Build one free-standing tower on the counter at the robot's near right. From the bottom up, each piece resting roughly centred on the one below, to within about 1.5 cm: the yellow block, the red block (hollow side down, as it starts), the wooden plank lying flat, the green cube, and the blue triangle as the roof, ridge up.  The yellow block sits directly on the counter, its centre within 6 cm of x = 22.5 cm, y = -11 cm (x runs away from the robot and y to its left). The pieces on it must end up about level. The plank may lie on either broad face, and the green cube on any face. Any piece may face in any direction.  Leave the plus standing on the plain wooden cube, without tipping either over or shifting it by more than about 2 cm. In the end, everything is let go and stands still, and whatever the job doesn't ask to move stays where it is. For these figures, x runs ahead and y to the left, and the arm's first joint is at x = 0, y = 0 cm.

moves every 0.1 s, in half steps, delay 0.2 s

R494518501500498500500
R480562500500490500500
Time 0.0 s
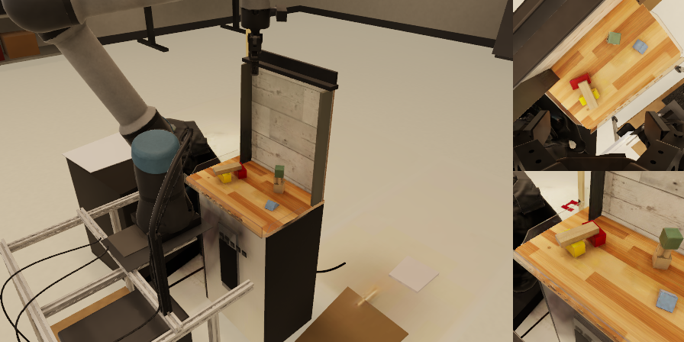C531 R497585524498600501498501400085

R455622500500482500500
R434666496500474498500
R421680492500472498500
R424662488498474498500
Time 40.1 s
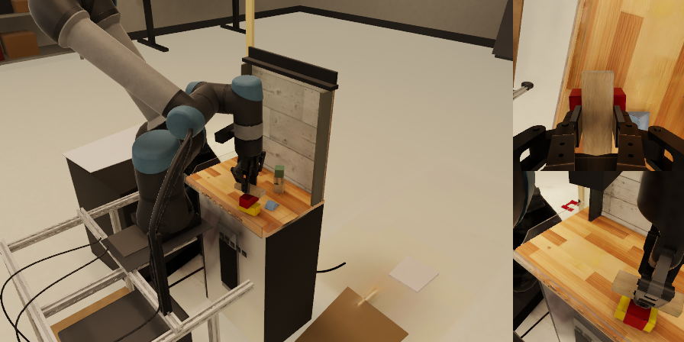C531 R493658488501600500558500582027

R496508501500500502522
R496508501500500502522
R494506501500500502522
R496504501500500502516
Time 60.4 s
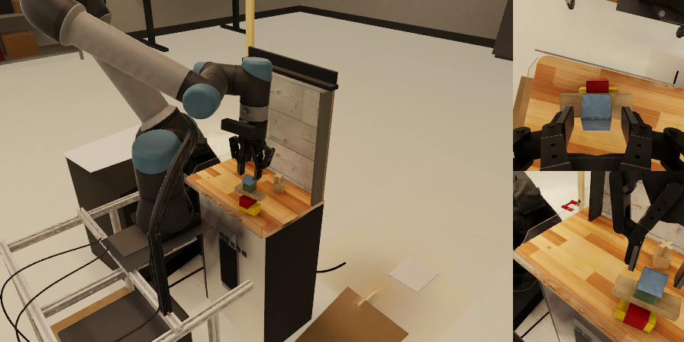C531 R493646488492599490418499558045

R502476500
R502474500500500498540
R502472500500500498540
R502464500500500498540
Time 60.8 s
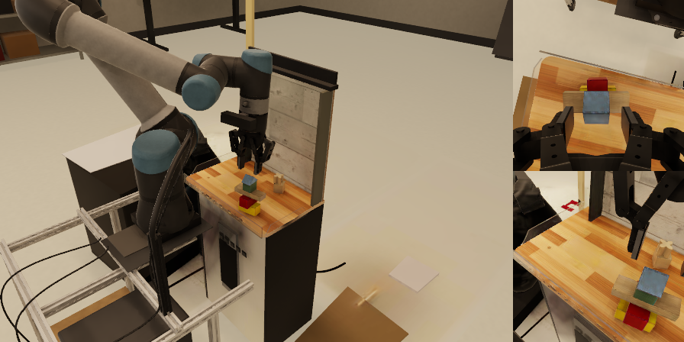C531 R493642488492599490418499558045

R502464500500500500529
R500464500500500500517
R502466500
R502478500
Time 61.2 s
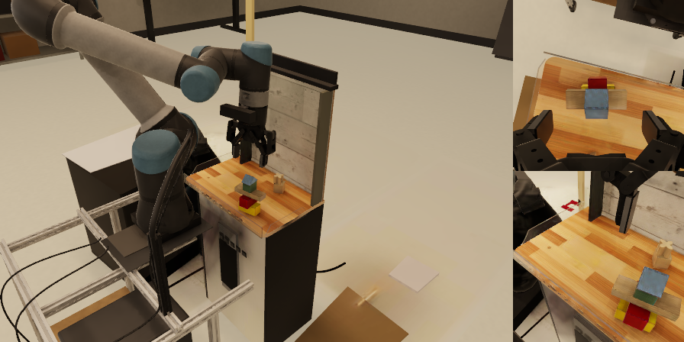C531 R493636488492599490418499558085

R502488500
hold
hold
hold
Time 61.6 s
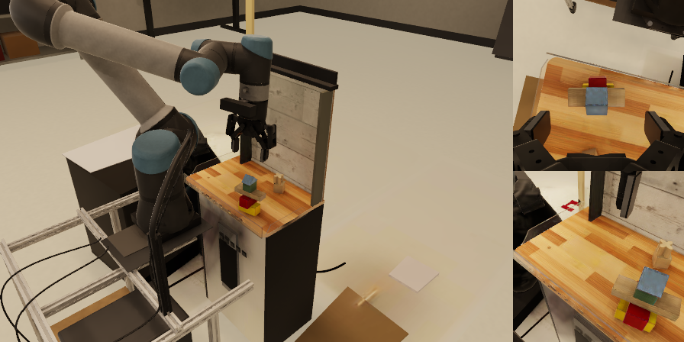C531 R493633488492599490418499558085

hold
hold
hold
hold
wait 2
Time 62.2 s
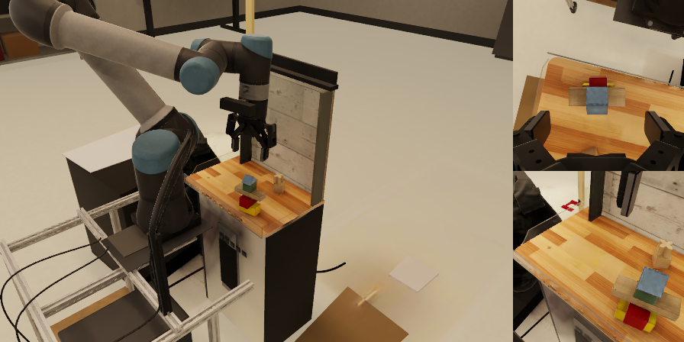C531 R493633488492599490418500558085

hold
hold
hold
hold
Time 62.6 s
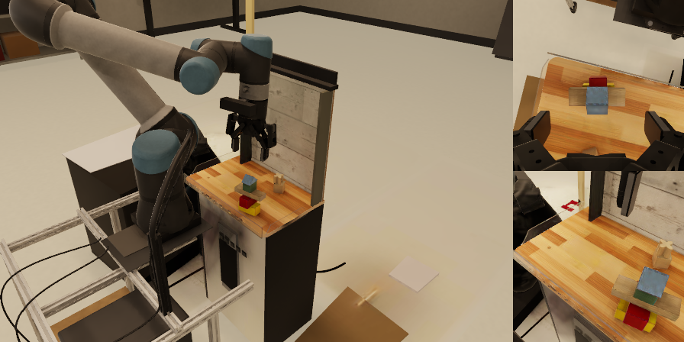C531 R493633488492599490418500558085

hold
hold
hold
hold
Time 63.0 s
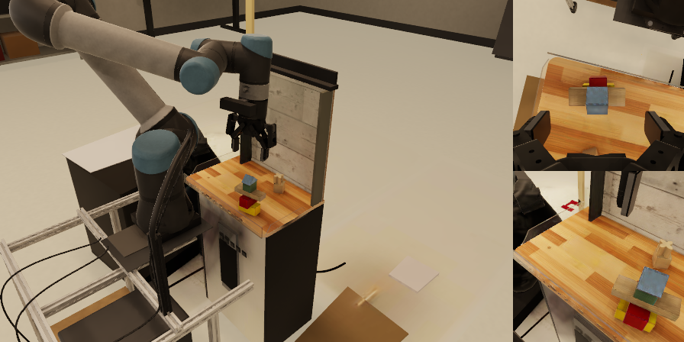C531 R493633488492599490418500558085

done
